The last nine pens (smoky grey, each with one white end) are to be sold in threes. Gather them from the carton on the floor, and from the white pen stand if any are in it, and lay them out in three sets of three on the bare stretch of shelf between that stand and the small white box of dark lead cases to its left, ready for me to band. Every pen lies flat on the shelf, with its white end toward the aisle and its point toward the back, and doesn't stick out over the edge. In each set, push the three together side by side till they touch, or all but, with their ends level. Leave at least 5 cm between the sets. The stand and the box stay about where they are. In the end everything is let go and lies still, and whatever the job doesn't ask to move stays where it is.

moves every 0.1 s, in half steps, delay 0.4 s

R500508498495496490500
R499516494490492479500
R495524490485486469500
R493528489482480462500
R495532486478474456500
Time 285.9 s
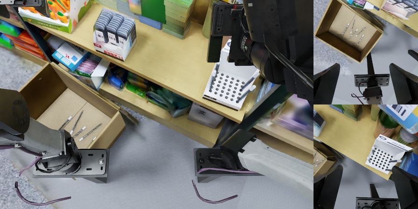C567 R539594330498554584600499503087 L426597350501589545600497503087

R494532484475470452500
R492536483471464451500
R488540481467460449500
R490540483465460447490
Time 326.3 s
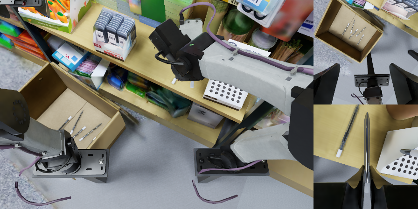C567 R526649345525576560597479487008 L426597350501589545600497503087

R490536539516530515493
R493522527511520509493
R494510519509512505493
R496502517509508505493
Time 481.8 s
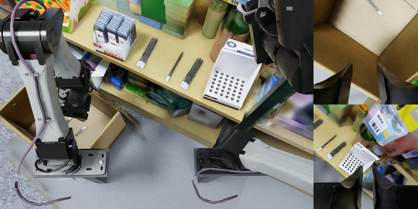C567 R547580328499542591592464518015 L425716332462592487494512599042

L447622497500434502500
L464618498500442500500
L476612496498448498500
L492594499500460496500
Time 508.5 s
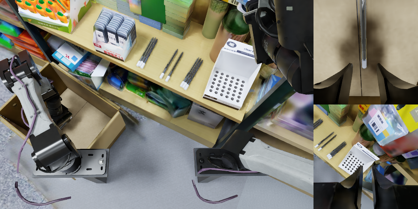C567 R547580328499542591591464518015 L387772347483595472417502556042

L497498492
L497498492
L497498492
L497498492
L497498492
L497498494
L498498496
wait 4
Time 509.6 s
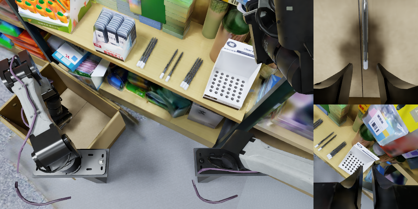C567 R547580328499542591591464518015 L387772346483594471417503556042

L498512502
L498526502
L498534502
L503536494500500500500
L507530489
L505524493
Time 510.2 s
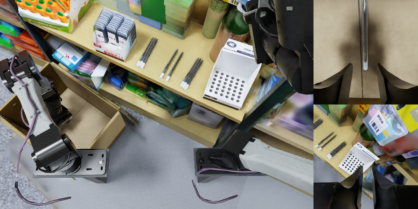C567 R547580328499542591591464518015 L386773347483594471417502556042

L500520498
L498516500
L500514500
L502514498
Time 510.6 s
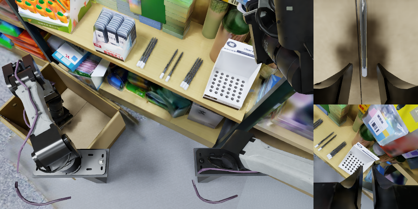C567 R547580328499542591591464518015 L386777347482594471417502556042

L504510496
L504510496
L504512496
L504512496
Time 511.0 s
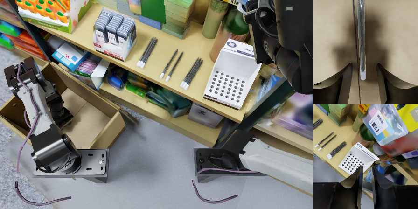C567 R547580328499542591591464518015 L386780347482594471417501556042

L504512496
L504512496
L504512496
L504512496
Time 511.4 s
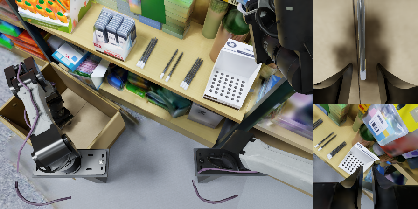C567 R547580328499542591591464518015 L386779347483594471417502556042

L504510496
L504510496
L504510496
L504510496
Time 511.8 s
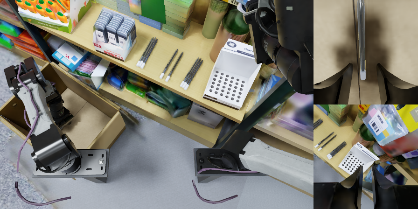C567 R547580328499542591591464518015 L386779347483594470417502556042

L504510496
L504512496504500502486
L504512496504500502486
L507512493502500500478
L511512489500500498486
L515512486500500496477
L515512486500502496484
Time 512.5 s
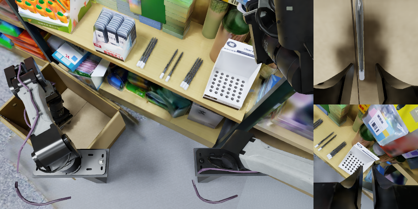C567 R547580328499542591591464518015 L385780348482594471417501556033

L517512484499502494494
L517512484499502494494
L513474493495502494494
L510436503491504495494
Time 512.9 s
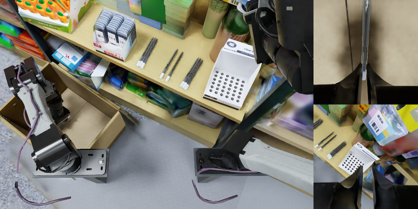C567 R547580328499542591591464518015 L384780348480594472417498555007

L505402512496510496494
L490372537502516504494
L482338562511526509494
L488324565513536511494
L517320553511550509494
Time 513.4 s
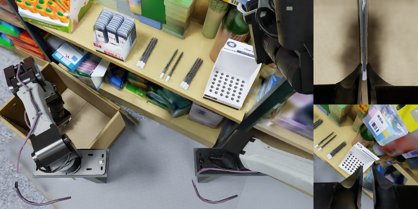C567 R547580328499542591591464518015 L386779345482594470417502555007

L536326543511560507494
L553336531511570507494
L559342528511574507494
L561352526511578509494
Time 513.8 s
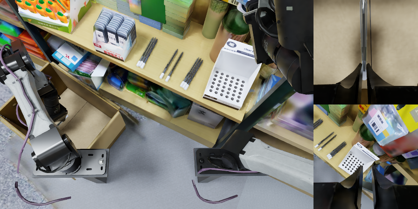C567 R547580328499542591591464518015 L390757342481592466421507561007

L563362528513580509494
L567370524513580509494
L570376519513580507494
L575382505509580505494
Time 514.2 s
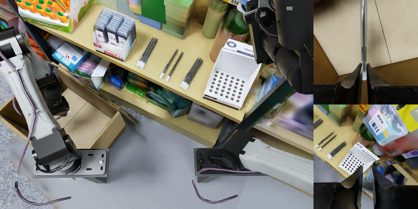C567 R547580328499542591591464518015 L401733339473592472443508582007

L577386490502578504494
L579390488503578506494
L579394482503578506494
L578402478503578506494
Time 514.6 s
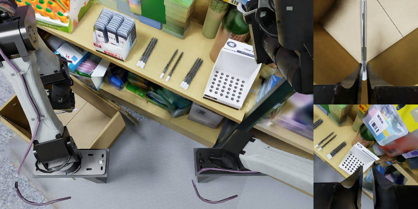C567 R547580328499542591591464518015 L411716337465592483473507596007

L576406474501578506494
L574412473501578506494
L573416471501576506494
L576414478503576506494
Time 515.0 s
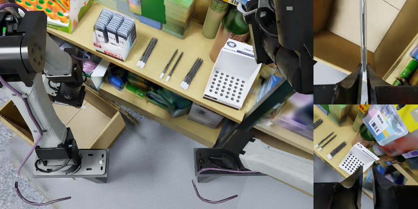C567 R547580328499542591591464518015 L426697336460592503516503599007

L579410488505576506494
L579412490504576504494
L582410496506576503494
L590412499506576499494
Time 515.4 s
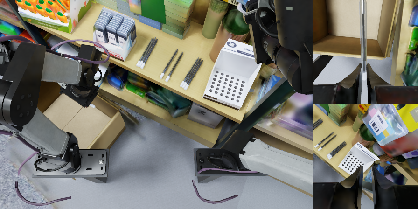C567 R547580328499542591591464518015 L439684334463590522551500586007

L598416496506578497494
L603428504502578498494
L607438509498580498494
L622436538502580496494
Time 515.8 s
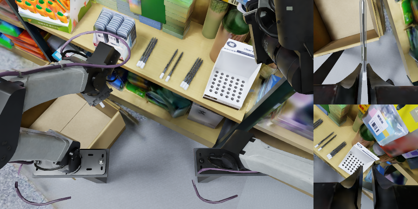C567 R547580328499542591591464518015 L452672332472589535579500561007

L637436563507582493494
L645440580509584491494
L648444590509586491494
L644462596507584493494
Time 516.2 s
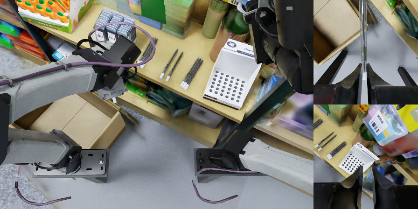C567 R547580328499542591591464518015 L466662334484589543595503530007

L642474598505582493494
L620496579499572494494
L603510562496564496494
L574516541494550497494
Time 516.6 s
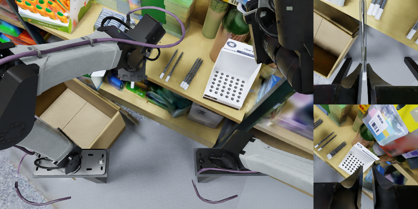C567 R547580328499542591591464518015 L482657346496590544600506496007

L559514524493540495494
L542498514499526492494
L536484515505516489494
L534476515509512487494
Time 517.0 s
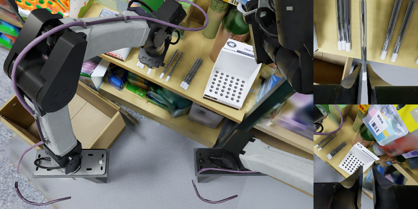C567 R547580328499542591591464518015 L496661358504592539594509468007

L534474515509512487494
L531476511507512487494
L531476511507510489494
L531476511507510487494
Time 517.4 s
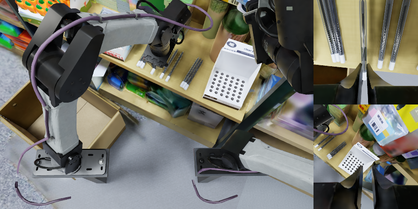C567 R547580328499542591591464518015 L498664360505593535591510460007

L531476511507510487494
L531478509507510487494
L531478509507510489494
L529478509507510489494
L531478509507510487494
L529478509507510487494
L531478509507510489494
L531478509507510489494
L533490507503508494494
L537504506502506498494
L537510508502506500494
L537508506502506498494
L535498505504506496494
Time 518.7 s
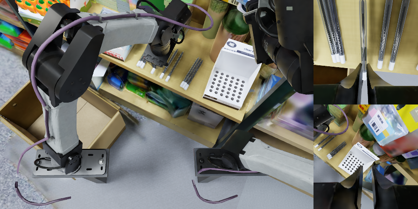C567 R547580328499542591591464518015 L499664360505593535591511460007

L533492509505506493494
L531490509505506493494
L529492507505506493494
L517502504502502496494
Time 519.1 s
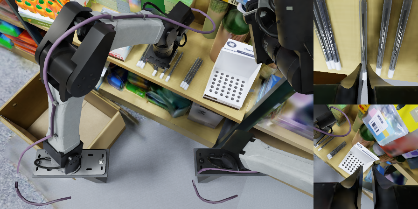C567 R547580328499542591591464518015 L500669360502595533590512459007

L502512504498500498494
L502512502
L506510499
L506508499
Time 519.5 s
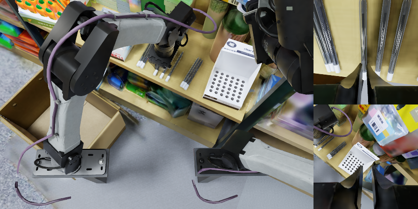C567 R547580328499542591591464518015 L501669361502594533590513459007

L506508499
L506508499
L506508499
L506508499
L506508499
L506508499
L506508499
L506508497
L504508498
L504508498
L504508498498502498514
L504508498498502498509
L506508497498502498507
L512508495
L512508495
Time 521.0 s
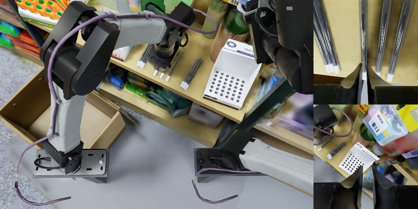C567 R547580328499542591591464518015 L500670361501595532590513459008

L512508495
L503488490501502494500
L496466484505502491500
L496450482507502489500
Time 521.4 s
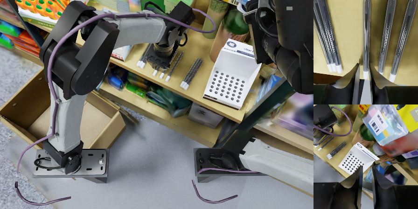C567 R547580328499542591591464518015 L500670362500594533590514459016

L499432486511502487500
L516406500520502474500
L531380511529504463500
L542392516530506459500
L551414523528506459500
L553440527524506461500
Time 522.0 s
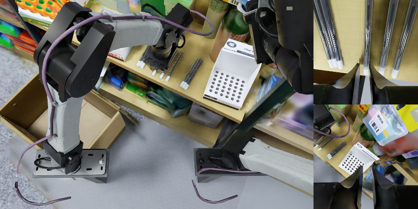C567 R547580328499542591591464518015 L498669360500594533590514459016

L553452527523506464500
L555448529524508461500
L555440533526508461500
L551456531523506466520
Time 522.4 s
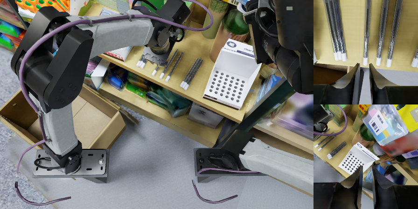C567 R547580328499542591591464518015 L500660360510591541591508460016

L549468529519506470520
L547468532516506474533
L548468535514504479522
L541478532510504483534
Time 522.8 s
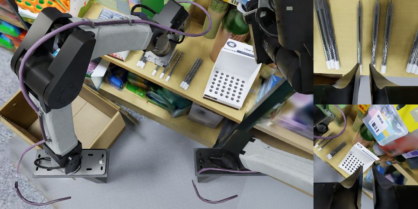C567 R547580328499542591591464518015 L503663361517588543591503458020

L537482529509504485522
L535466527511502485512
L531452525515502484500
L533446527515502484500
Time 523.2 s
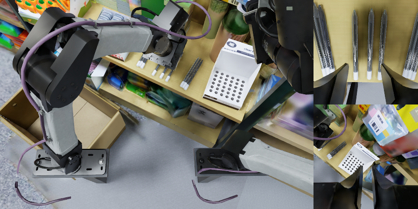C567 R547580328499542591591464518015 L505665363521587545591500458061

L533448525515502484500
L533448525515502484500
L530450523515502484500
L530450523513502485500
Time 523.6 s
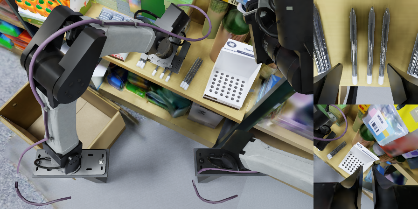C567 R547580328499542591591464518015 L505668363520588543591500458078

L530450521513502485500
L530450521513502485500
L528452521513502485500
L528452521513502485500
L528452521513502485500
L528452521513502485500
L528452521513502485500
L528454519513502485500
L524458516511502487500
L517464510509502489500
L515466509509502491500
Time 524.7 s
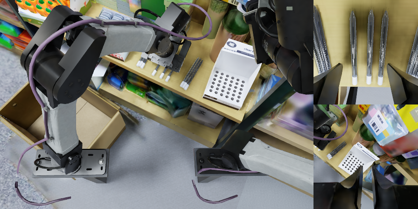C567 R547580328499542591591464518015 L506667364520587544591500458078

L515466509507502491500
L515466507507502491500
L513468507507502491500
L513470505507502491500
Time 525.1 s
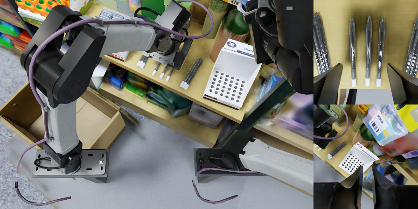C567 R547580328499542591591464518015 L507666365522586546590499457078

L513470505507502491500
L513470505507502491500
L511470505507502493500
L511470505505502493500
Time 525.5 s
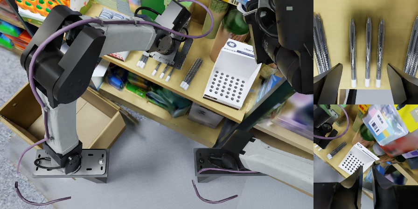C567 R547580328499542591591464518015 L508665366523586546590499457078

L510474503505502493500
L508478503505502493500
L508480501504502496500
L508480501504502496500
L508482501504502496500
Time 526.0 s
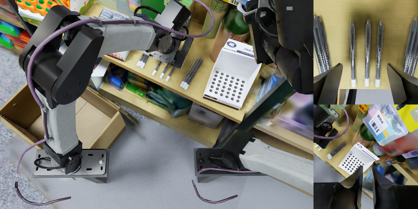C567 R547580328499542591591464518015 L508664366523585547590499457078

L508482501504502496500
L508482501504502496500
L508482501504502496500
L508482501504502496500
L506482501
L506486501
L504492502
L504498500
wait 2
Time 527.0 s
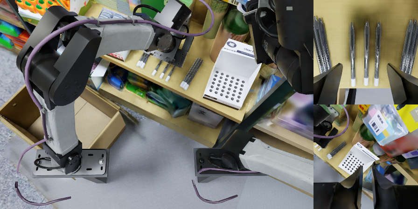C567 R547580328499542591591464518015 L509662366525584548590498457078

hold
L504514500498500502500
L504530498494500505500
L504538498493500507500
L502548498491500507500
L499558494489500509500
L497562492487500511500
L497558492489500509500
L497552492491500509500
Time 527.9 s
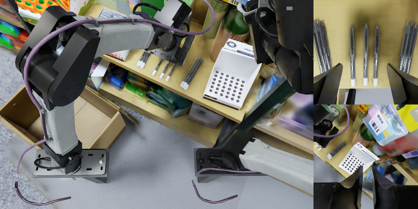C567 R547580328499542591591464518015 L509661367526584549590497457078

L497550490491500509500
L497550492491500509500
L497550492491500509500
L497548492491500509500
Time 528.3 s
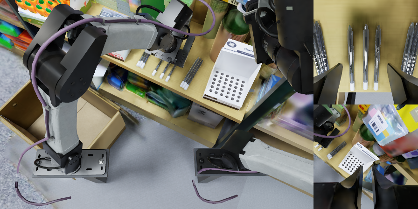C567 R547580328499542591591464518015 L510664367524585547590498457078

L495538494493500507500
L494532497493500507500
L493532495493500507500
L493532495493500507500
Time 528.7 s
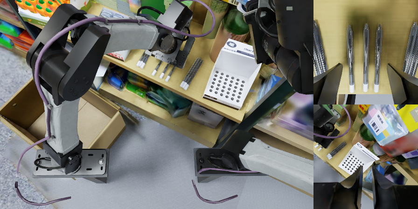C567 R547580328499542591591464518015 L510666367523586546590498457078

L493534491493500507500
L493536491491500507500
L493536491491500507500
L493536491491500507500
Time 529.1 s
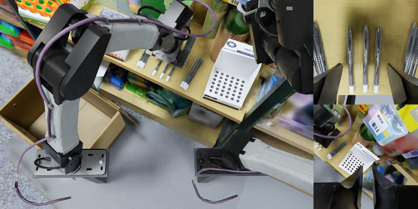C567 R547580328499542591591464518015 L510666368524586546590498457078

L493536489491500507500
L491536489491500509500
L491534489493500507500
L491530491493500507500
L491528491493500507500
L493528491493500507500
L491528491493500507500
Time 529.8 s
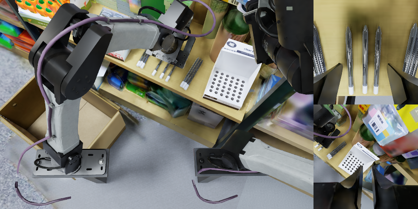C567 R547580328499542591591464518015 L510667368524586545590498457078

L491528491493500507500
L491530489493500507500
L491530489493500507500
L491530489493500507500
L491528489493500507500
L491530489493500507500
L493526491493500507500
L493522491495500507500
L493520491494500505500
L493520493494500505500
L491520493494500505500
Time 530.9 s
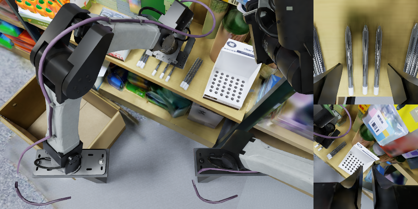C567 R547580328499542591591464518015 L510668367523586545590498457078

L493520491494500505500
L493518491494500505500
L493520491494500505500
L493518491494500505500
L493518491494500505500
L493520491494500505500
L493520491494500505500
L484536479491500509500
L477554468487500511500
L479552474489500511500
L484546481491500509500
L491522493494500505500
L496506500498500502500
L496506498
